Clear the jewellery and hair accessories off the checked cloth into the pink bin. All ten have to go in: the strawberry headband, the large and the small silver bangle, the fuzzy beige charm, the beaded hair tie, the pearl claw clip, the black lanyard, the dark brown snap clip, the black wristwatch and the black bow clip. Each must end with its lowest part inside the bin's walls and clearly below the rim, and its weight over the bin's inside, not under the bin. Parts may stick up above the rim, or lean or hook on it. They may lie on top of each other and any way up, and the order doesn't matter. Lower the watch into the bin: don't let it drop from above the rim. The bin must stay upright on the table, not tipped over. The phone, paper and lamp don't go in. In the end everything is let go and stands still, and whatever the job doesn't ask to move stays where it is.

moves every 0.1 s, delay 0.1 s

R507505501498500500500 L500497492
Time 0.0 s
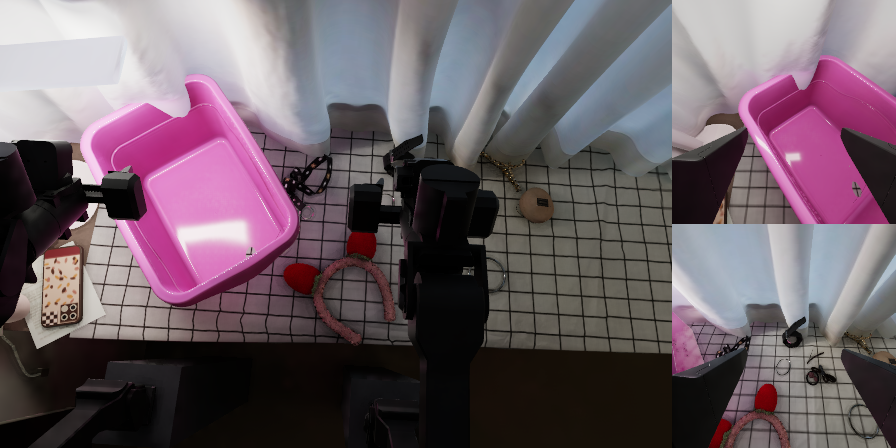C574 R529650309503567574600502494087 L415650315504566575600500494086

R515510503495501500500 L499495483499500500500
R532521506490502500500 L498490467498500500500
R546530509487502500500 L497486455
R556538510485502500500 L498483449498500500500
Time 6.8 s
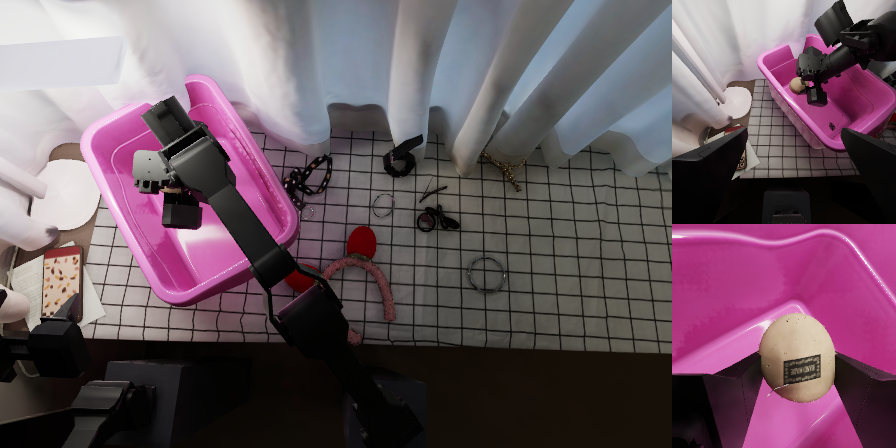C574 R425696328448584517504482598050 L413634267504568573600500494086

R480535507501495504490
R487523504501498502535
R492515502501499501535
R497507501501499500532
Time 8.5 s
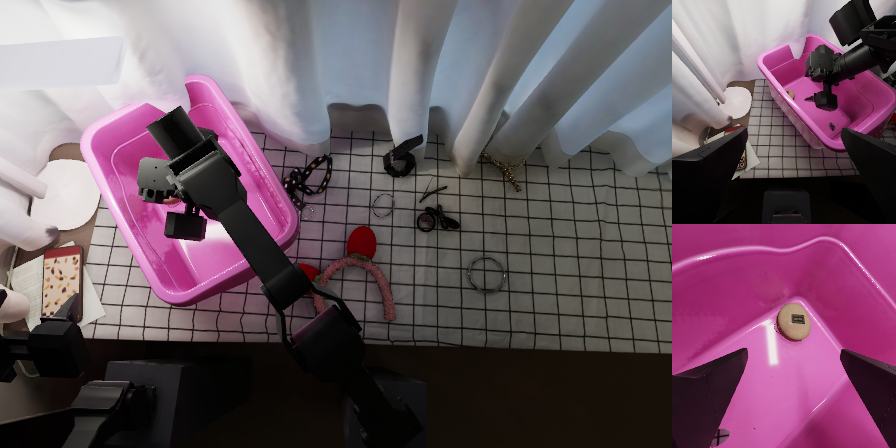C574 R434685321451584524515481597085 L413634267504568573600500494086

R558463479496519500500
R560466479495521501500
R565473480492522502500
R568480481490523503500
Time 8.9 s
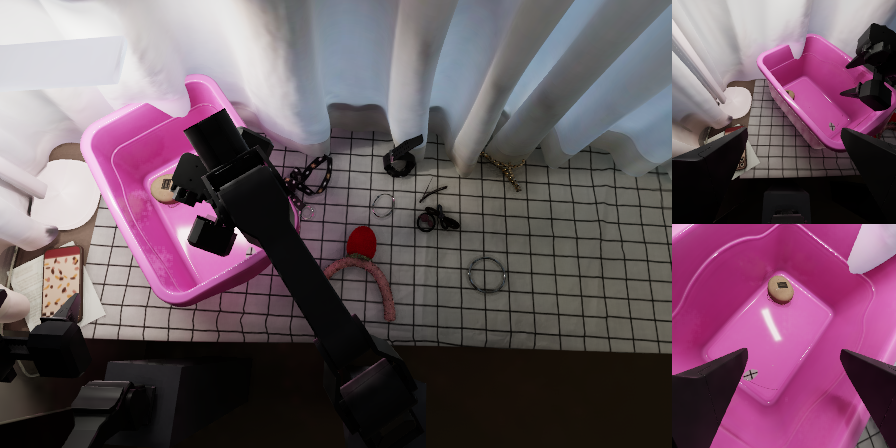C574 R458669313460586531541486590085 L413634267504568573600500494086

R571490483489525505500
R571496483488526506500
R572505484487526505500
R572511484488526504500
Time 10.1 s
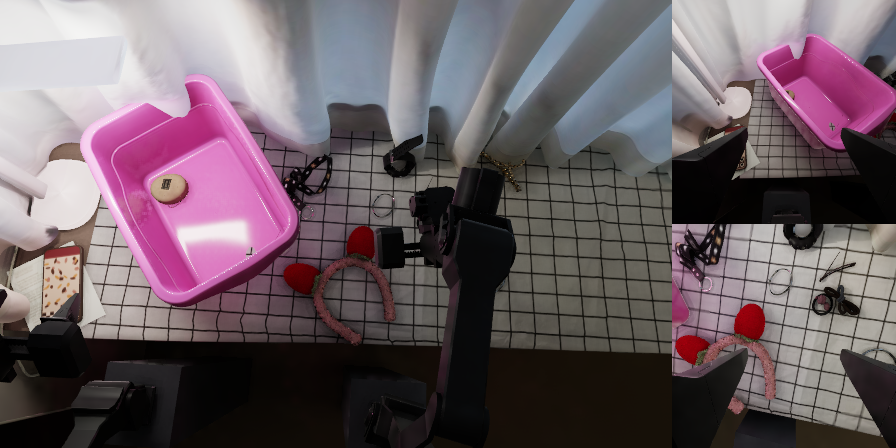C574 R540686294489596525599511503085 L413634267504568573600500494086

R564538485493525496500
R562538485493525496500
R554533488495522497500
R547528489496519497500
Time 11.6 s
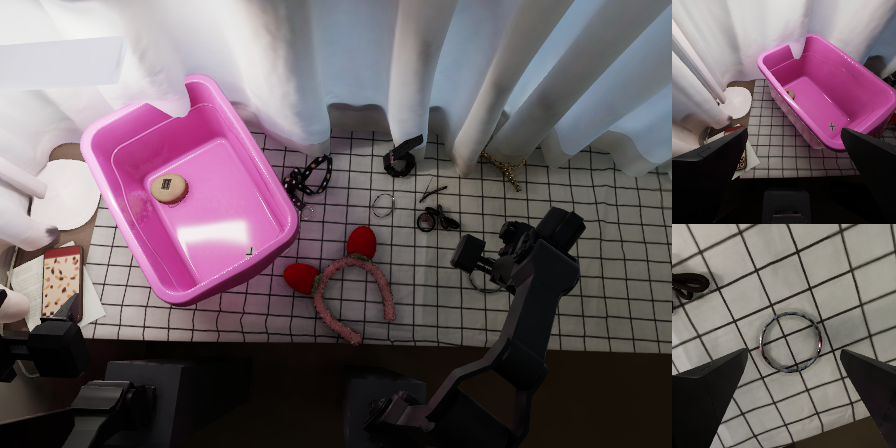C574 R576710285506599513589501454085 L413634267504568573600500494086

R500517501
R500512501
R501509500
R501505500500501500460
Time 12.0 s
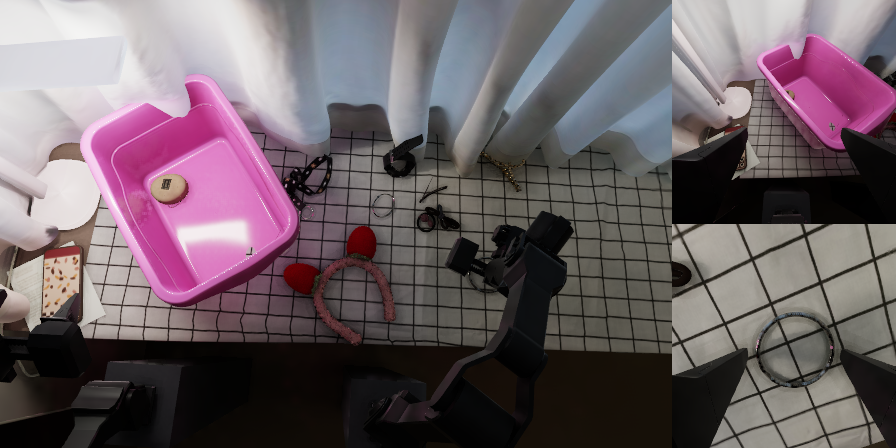C574 R576717286506599513589501454085 L413634267504568573600500494086

R500502500500501500460
R502498499501500500460
R501499498500500500460
R501499498500500500460
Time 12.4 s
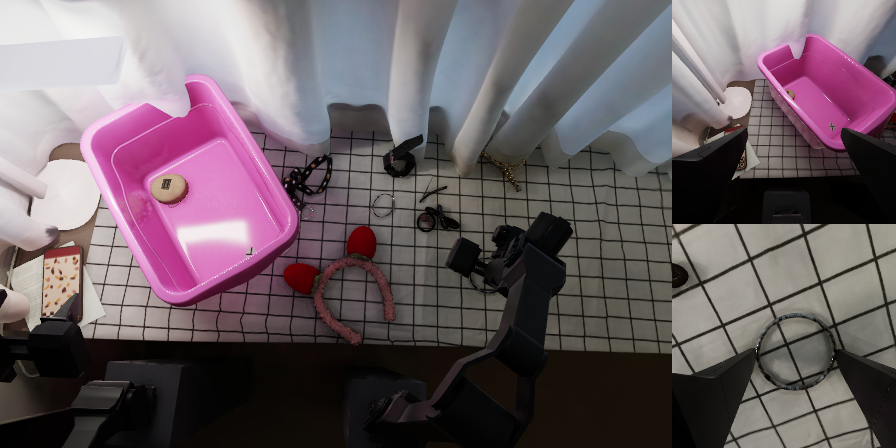C574 R576717286506599514588501453070 L413634267504568573600500494086

R499500500500500500460
hold
hold
R498493500
R495487500
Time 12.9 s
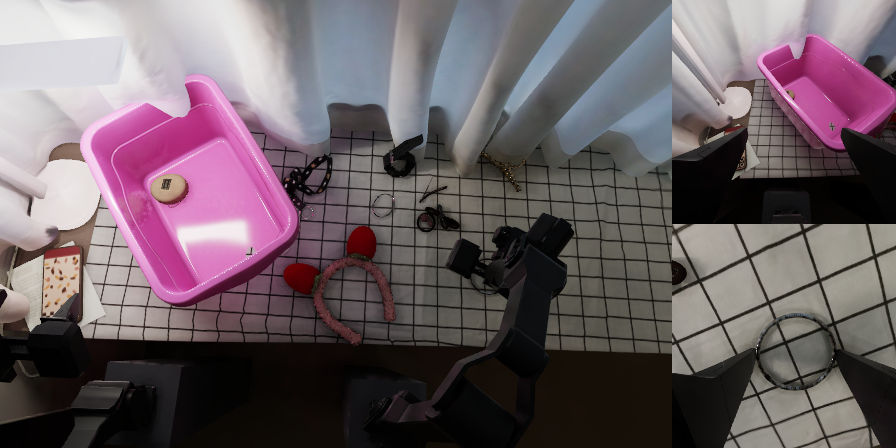C574 R576717285506599513589501454070 L413634267504568573600500494086

R483474503
R473465504
R458458507501499500490
R447457508
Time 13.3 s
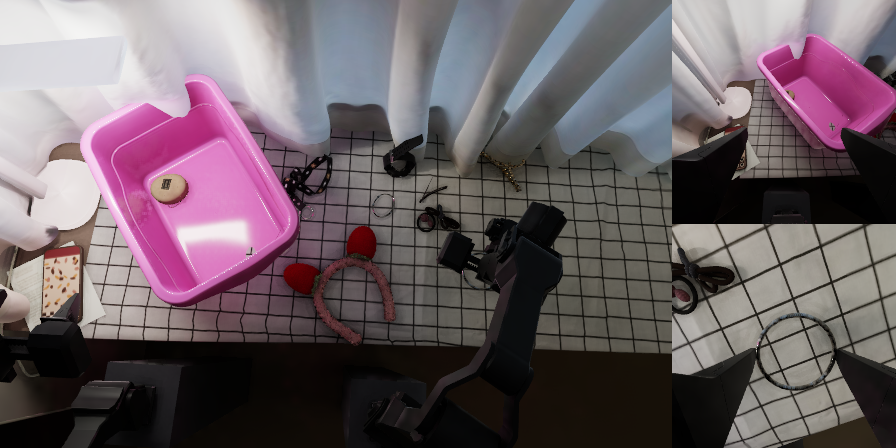C574 R570708286506599513589501454070 L413634267504568573600500494086

R441457511502498500490
R440458510502498501490
R438459510503497501490
R437460510503497501490
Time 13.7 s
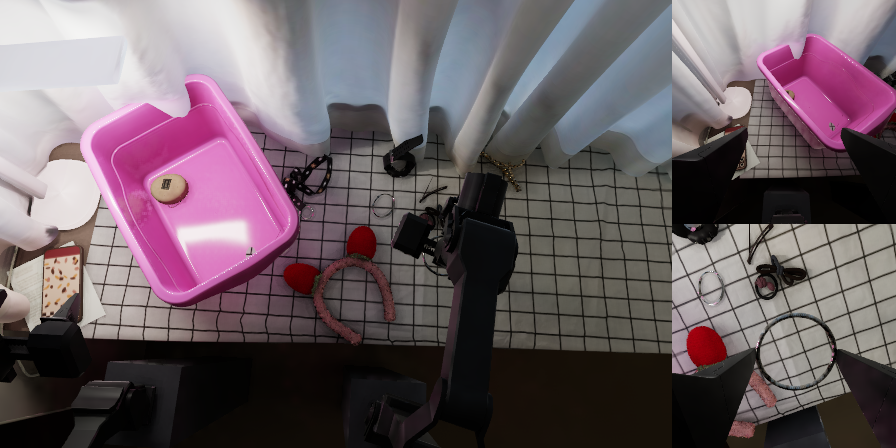C574 R548691290506599515590501456070 L413634267504568573600500494086

R437462510504497500490
R436463510505497500490
R435465510505497501490
R434467510505497501490
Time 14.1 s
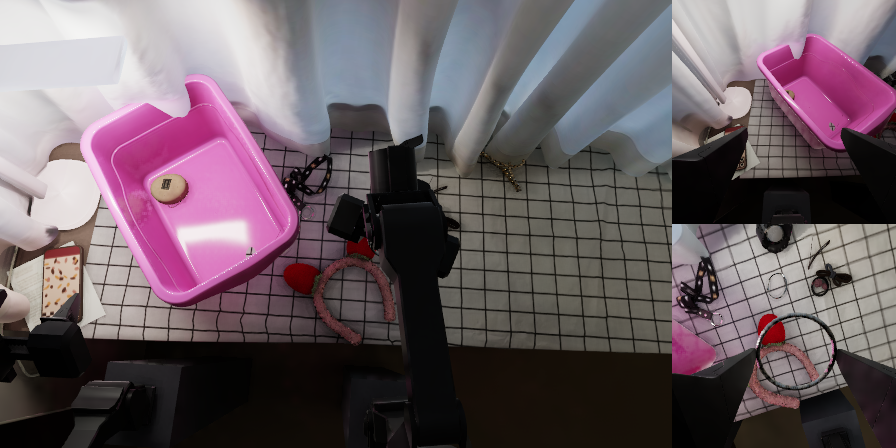C574 R520674295505598521592503461070 L413634267504568573600500494086

R433472510505497499490
R431476510505497498490
R429485511505497498490
R429491512505497498490
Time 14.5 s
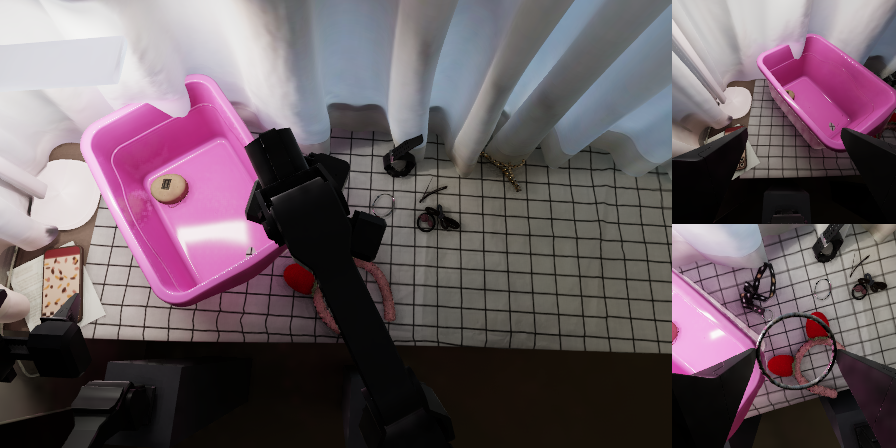C574 R492663300506596528594504466070 L413634267504568573600500494086

R431506514503498498490
R433516516502498499490
R441533519498499501490
R448544521496500502490
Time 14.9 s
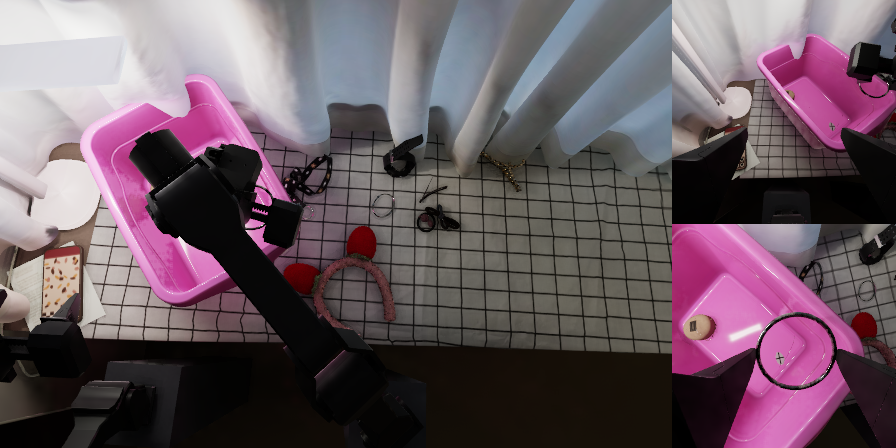C574 R468666305508594532595502469070 L413634267504568573600500494086

R459555520493502503490
R464560519493503504490
R471562514492503504490
R477561511492503504490
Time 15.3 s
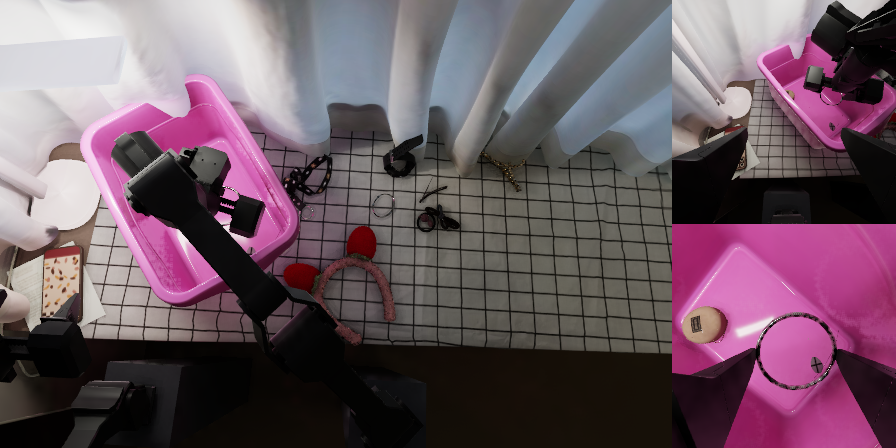C574 R449690313505597523594503467070 L413634267504568573600500494086

R484552507494501501490
R489543505495500499490
R494527503498500499517
R496517500499500499517
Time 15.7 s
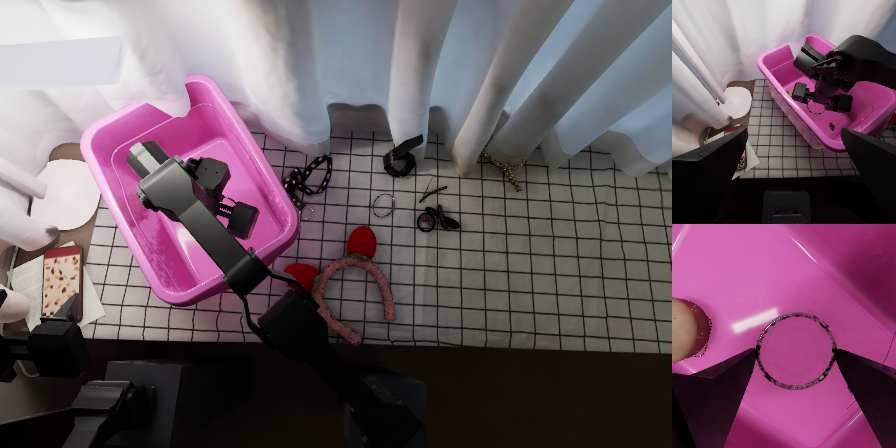C574 R444710315505599515594501465070 L413634267504568573600500494086

R498508500500500500516
R499502500
hold
hold
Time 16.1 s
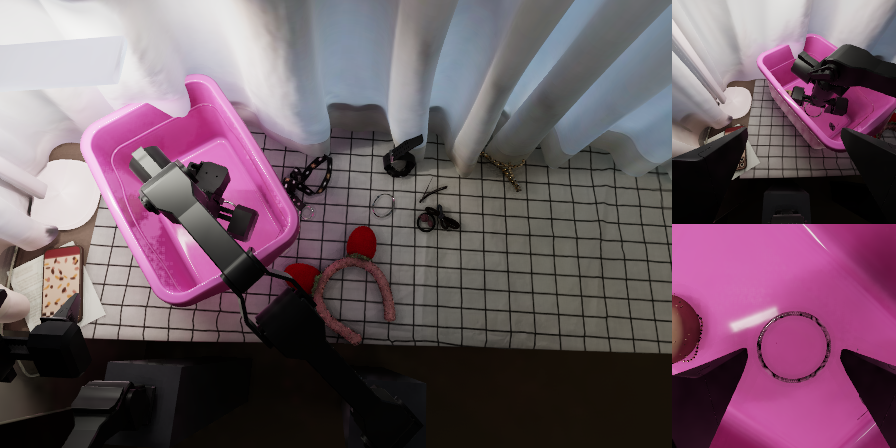C574 R443713315505599515594500465086 L413634267504568573600500494086

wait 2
R501490500
R502481499501501501500
R510460498505501501500
R516445495507500500500
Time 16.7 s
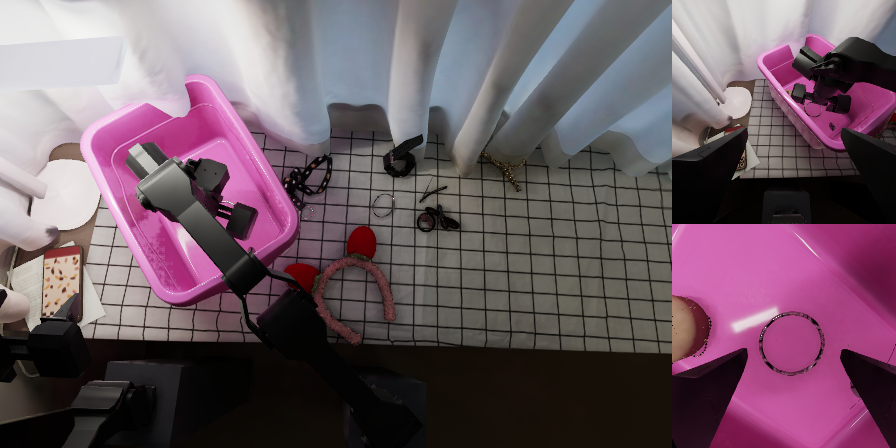C574 R444708315505599516593501464086 L413634267504568573600500494086

R522434492511498497500
R525431489513497494500
R533434487514497494500
R538437486513497494500
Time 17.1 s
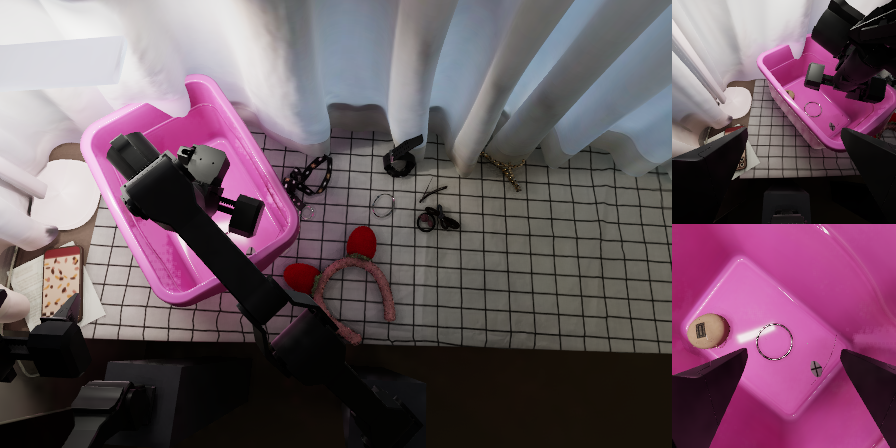C574 R452682312508595531594503467086 L413634267504568573600500494086

R551451494510497497493
R560464501507497500493
R568486511501496504494
R570501517496495507500
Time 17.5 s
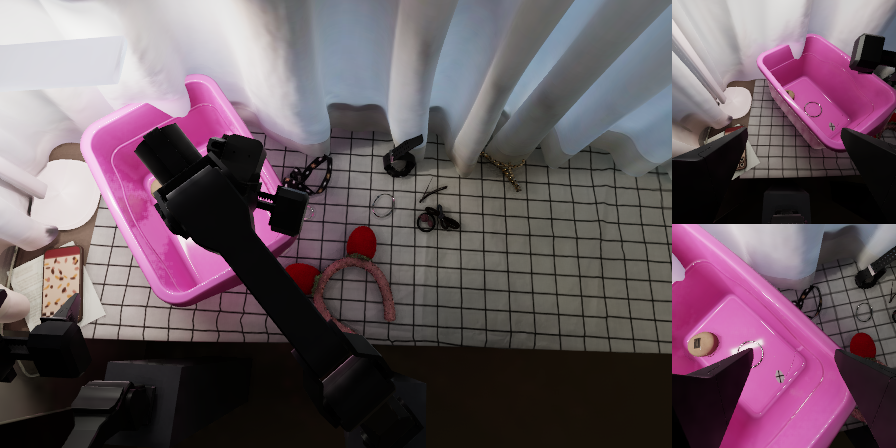C574 R473663311508590543596505472077 L413634267504568573600500494086

R569520519492493506494
R565531518492491505500
R557544514491488501500
R551553511490485499500
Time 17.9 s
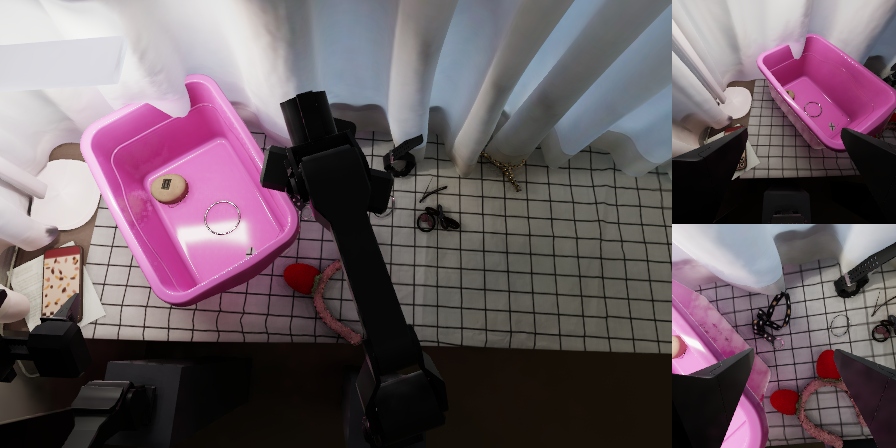C574 R498669317497594535597511478073 L413634267504568573600500494086

R546560508490483496500
R543563507492482494500
R536557505493484493500
R530551504494486493500
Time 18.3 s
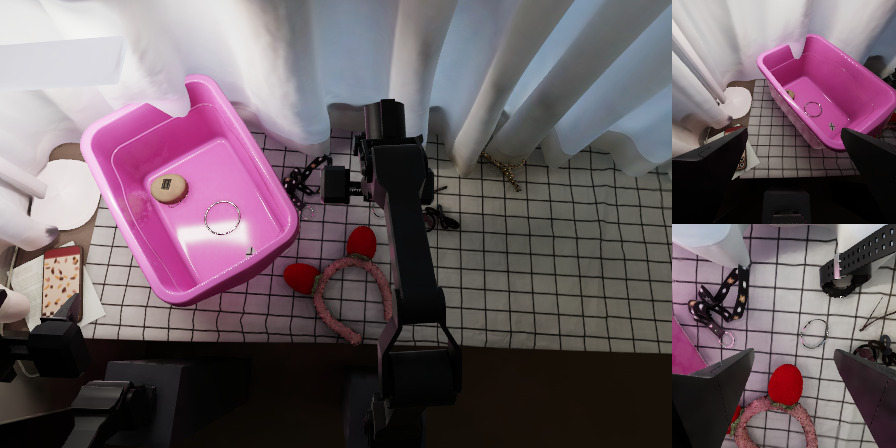C574 R519694321494598520600506502073 L413634267504568573600500494086

R520534502497490495500
R513523500498493497500
R505510500499497499500
R502503500
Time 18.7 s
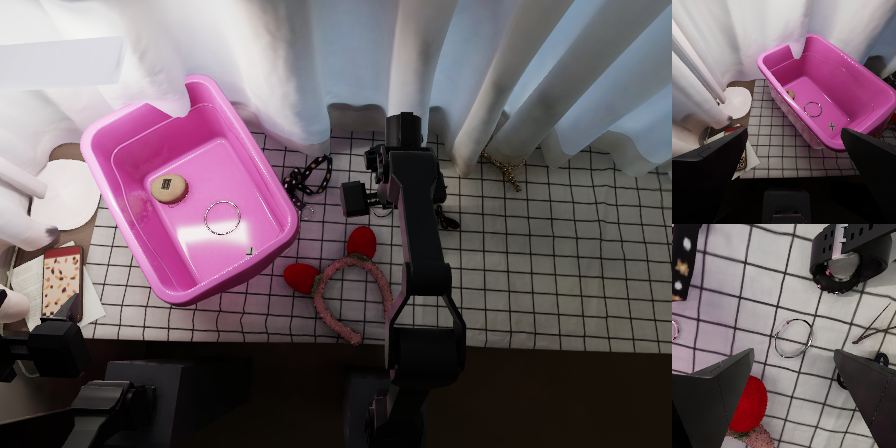C574 R526706321497599515599501514073 L413634267504568573600500494086

hold
hold
R500510502
R501519503
R501521502
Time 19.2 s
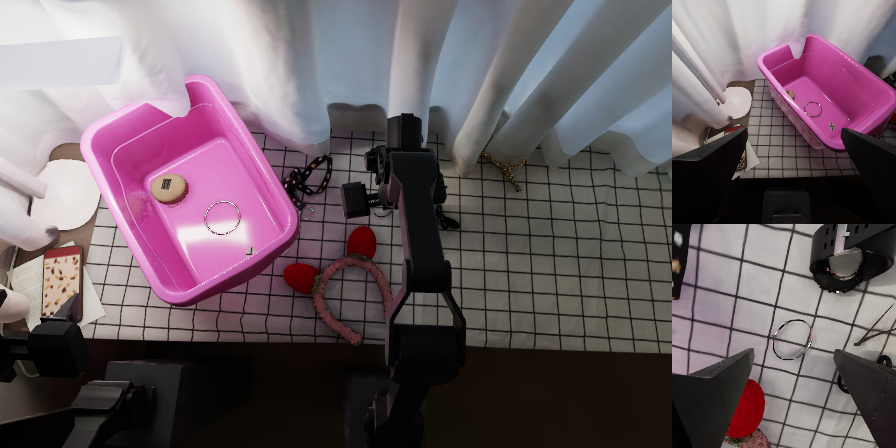C574 R527709321497599514599501515073 L413634267504568573600500494086

R500518501
R500512501
R500509501
R500504500500500500460
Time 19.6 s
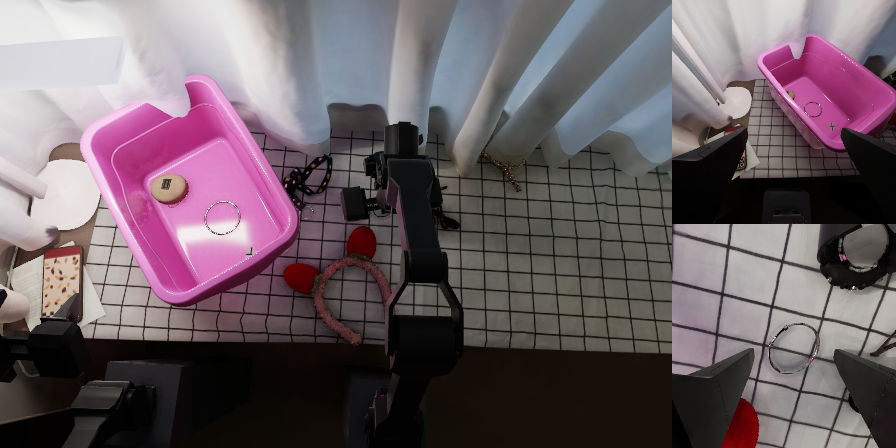C574 R527715322497599514599501515073 L413634267504568573600500494086

R500503500500500500460
R500501500500500500460
R500500500500500500460
R500501499499500500480
